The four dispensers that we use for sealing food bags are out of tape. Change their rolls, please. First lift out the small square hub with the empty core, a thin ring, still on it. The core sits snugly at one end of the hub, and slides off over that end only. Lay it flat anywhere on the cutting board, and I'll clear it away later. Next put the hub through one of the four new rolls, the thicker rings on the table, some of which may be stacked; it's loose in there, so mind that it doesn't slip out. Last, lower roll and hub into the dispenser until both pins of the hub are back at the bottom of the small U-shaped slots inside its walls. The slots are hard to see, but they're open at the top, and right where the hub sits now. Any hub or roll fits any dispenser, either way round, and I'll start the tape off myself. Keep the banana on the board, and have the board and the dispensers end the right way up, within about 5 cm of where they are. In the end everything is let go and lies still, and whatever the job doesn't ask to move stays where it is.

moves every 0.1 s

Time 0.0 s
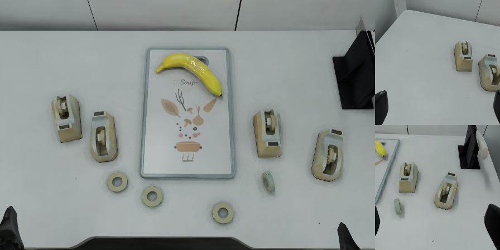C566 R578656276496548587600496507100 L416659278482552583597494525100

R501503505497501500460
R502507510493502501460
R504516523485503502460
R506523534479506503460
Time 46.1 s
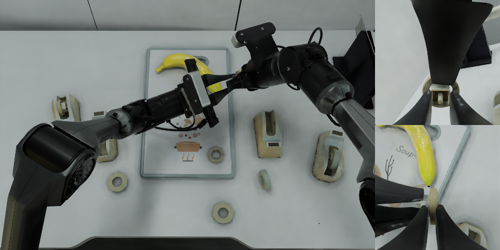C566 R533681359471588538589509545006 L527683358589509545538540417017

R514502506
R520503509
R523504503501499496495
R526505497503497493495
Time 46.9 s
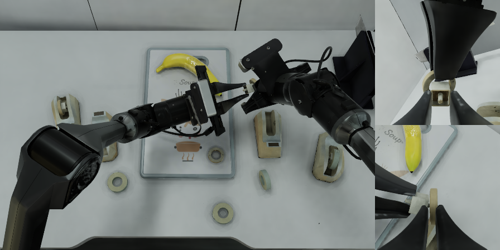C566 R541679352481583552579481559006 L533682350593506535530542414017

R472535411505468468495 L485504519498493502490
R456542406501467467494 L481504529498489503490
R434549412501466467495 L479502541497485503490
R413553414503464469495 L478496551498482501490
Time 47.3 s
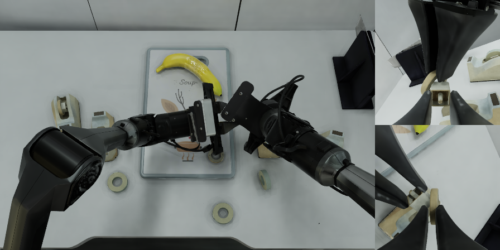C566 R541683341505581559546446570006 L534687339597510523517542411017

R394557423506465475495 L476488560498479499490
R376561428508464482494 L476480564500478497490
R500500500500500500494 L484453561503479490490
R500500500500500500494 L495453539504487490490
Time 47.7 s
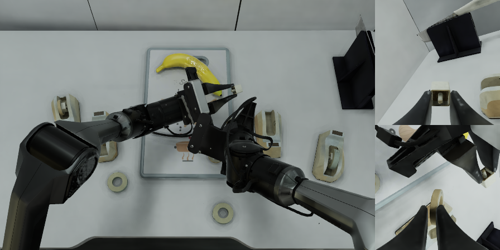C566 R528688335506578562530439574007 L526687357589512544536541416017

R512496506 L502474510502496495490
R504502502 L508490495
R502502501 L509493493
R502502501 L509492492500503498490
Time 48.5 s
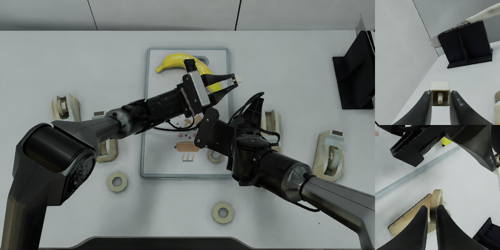C566 R530687336507578562530439574007 L527684358589510545538540417017

R501502500 L502498498
L501499499
hold
hold
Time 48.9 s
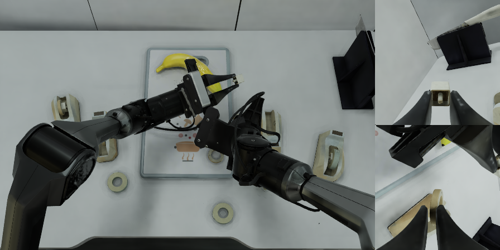C566 R530687336507578562530439574007 L527683358589509545538540417017

hold
hold
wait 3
R503496494
R506492489
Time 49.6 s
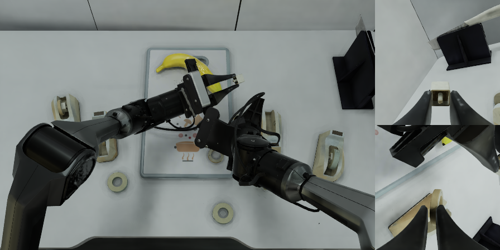C566 R531687336507578562531439573007 L527683358589509545538540417017

R501498476500497498494
R494505465500495496494
R472522462501490493494
R454533465503487490494
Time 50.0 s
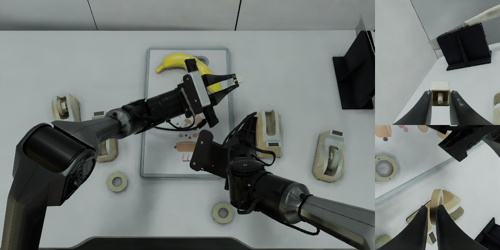C566 R525691325506578562521438576007 L527683358589509545538540417017

R437538481505485490494
R430539495506485491494
R437529507507488495494
R449523511507491497494
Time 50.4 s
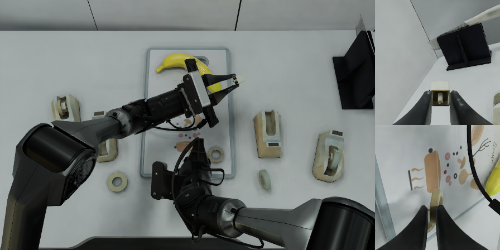C566 R504705323502575566502434575007 L527683358589509545538540417017

R468516509505495498494
R481513507503497499494
R491510504
R495510502
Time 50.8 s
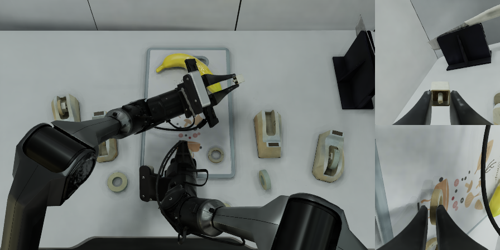C566 R498710324501573569498432573007 L527683358589509544538540417017

R496506501
R497503500
R498503499
R498503499
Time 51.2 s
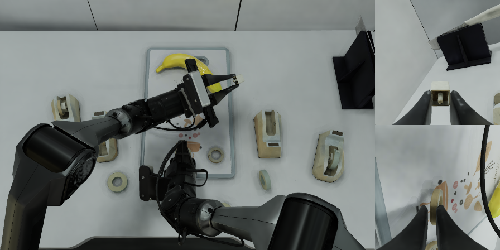C566 R498711325501572570498430572007 L527683358589509544538540417017

R498503499
R498503499
R498503499
R498503498
R499502498
R500502498
R500502499
R500502499
R500502499
R500502499
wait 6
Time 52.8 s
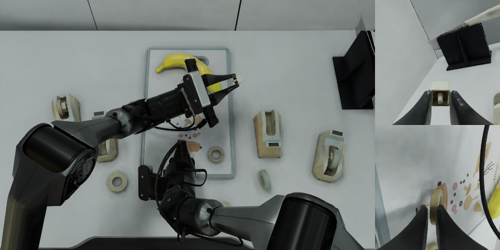C566 R498711325501572570498430572007 L527683358589509544538540417017

R501501500500500500522
R501501500500500500522
R501499500500500500515
R502493502
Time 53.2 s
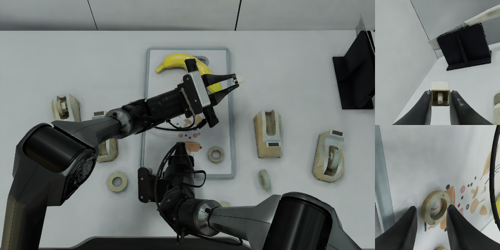C566 R497713325500573568497432573026 L527683358589509544538540417017

R502494501
R501494501
R501494501
R500489497
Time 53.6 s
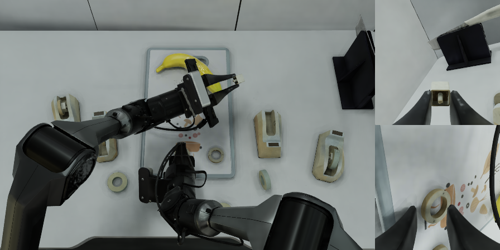C566 R498713324500573568498432573027 L527683358589509544538540417017

R500483492
R513479485497507504500
R526478479493512507500
R545485480486522512500
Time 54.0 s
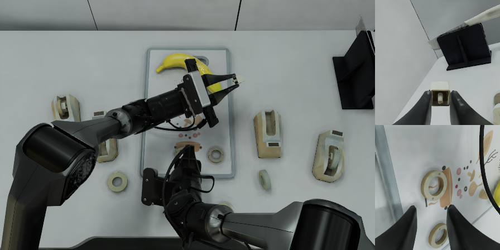C566 R502706319501576565509436576027 L527683358589509544538540417017

R558493483482529516500
R563500487479535518500
R561503489478537518500
R553502491479538517500
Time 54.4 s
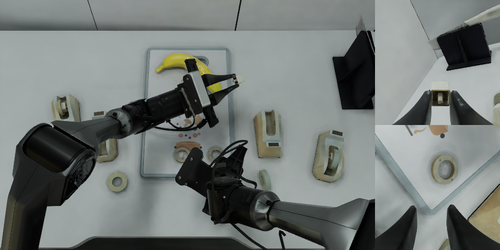C566 R524706314509589544551458575027 L527683358589509544538540417017

R548500493479537516500
R543497495479537515500
R540496497478537514500
R535495498479534512500
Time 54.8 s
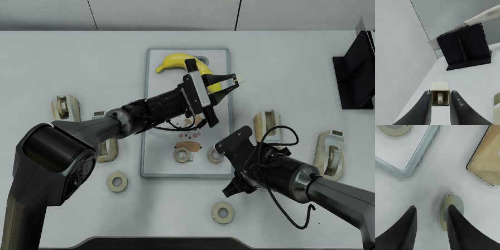C566 R540706312507598517585485551027 L527683358589509544538540417017

R529492500481531512500
R519491503487522510500
R512492504491514507500
R505494504496506504500
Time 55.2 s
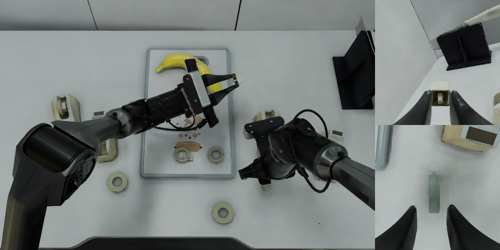C566 R548705310500600500596500528027 L527683358589509544538540417017

R501496504499502502500
R499497505
R499497505
R499497505
R499497505
R499497505
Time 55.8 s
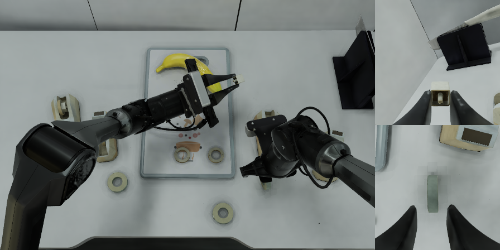C566 R548704311499600500596501527027 L527683358589509544538540417017

R500498503
hold
hold
hold
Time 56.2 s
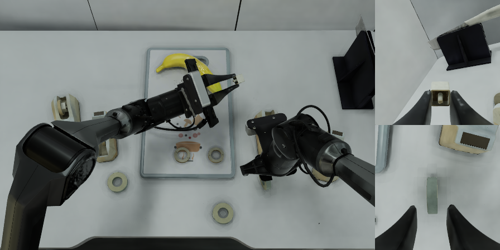C566 R548704312499600500596501527027 L527683358589509544538540417017

hold
R500508499
R500515498499501501500
R500522498
R501526497
R501520497
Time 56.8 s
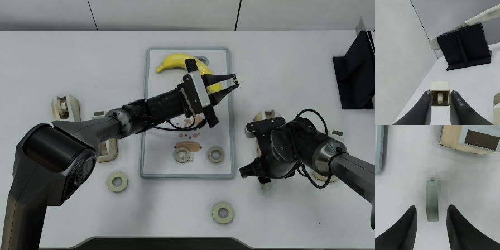C566 R548709311498600499596502526027 L527683358589509544538540417017

R501513498
R501507498
R501506498
R501506497
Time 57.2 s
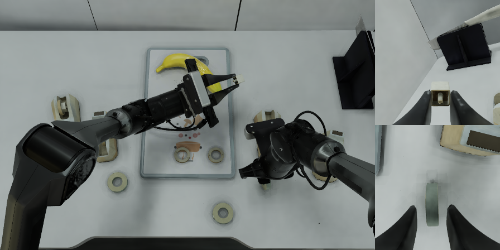C566 R548710311498600499596502526027 L527683358589509544538540417017

R501505497
R501504498500500499473
R501503499500500500473
R500502499500500500487
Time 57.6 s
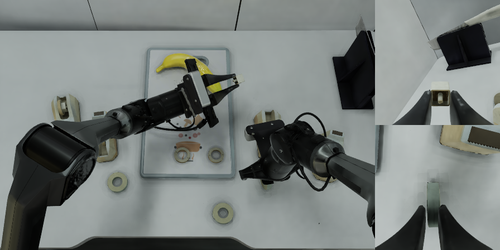C566 R548711311498600499596502526011 L527683358589509544538540417017

R500501499500500500490
R500501499500500500490
R500501499500500500490
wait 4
R500495500
R499488500
R482483511501500507490
R464478523502501513490
R458472547506500519490
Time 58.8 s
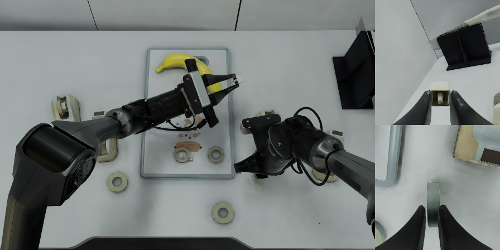C566 R542708316490599501596509525011 L527683358589509544538540417017

R462471563508499520490
R485465572511495515490
R505460574513493509490
R519453572514491502490
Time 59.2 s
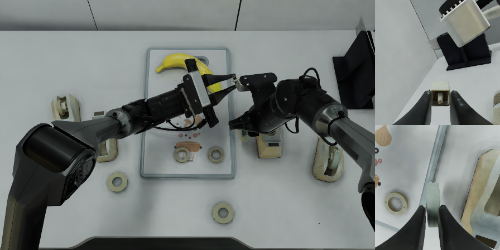C566 R537699339475596513593521530011 L527683358589509544538540417017

R524450569515491498490
R516452559514491496490
R508456550513492495490
R498467532509494496490
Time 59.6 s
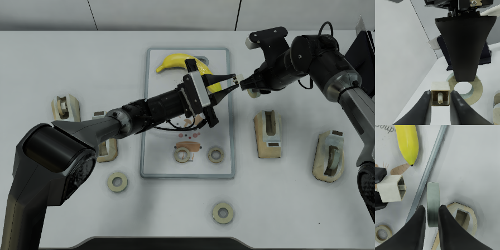C566 R541686359475594525591514540011 L527683358589509544538540417017

R493477518506495497490
R490485505503497498490
R487489499501497499490
R490490498
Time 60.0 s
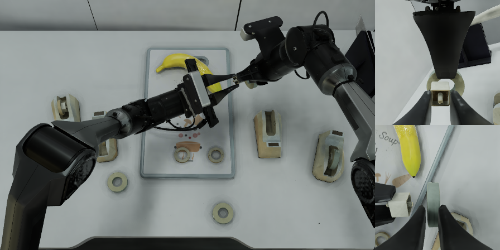C566 R539684361476593527590511543011 L527683358589509544538540417017

R495490499
R498490500
R499490501
R499490501
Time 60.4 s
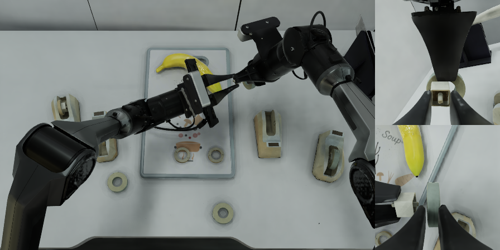C566 R538683361475593526589511543011 L527683358589509544538540417017

R499490501
R500492501
R500494500
R499496500
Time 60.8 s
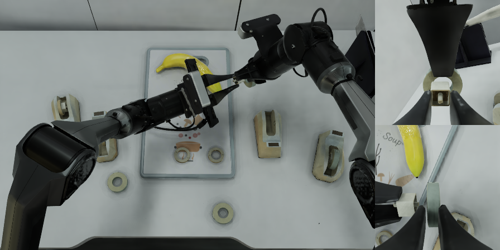C566 R538682361476593526589511544011 L527683358589509544538540417017

R499497500
R499497500
R500498500
hold
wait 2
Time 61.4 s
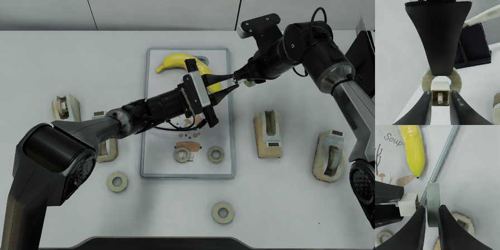C566 R538681361476593527589511544011 L527683358589509544538540417017

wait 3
R498500500
R496500499
R496500499
R497500500
hold
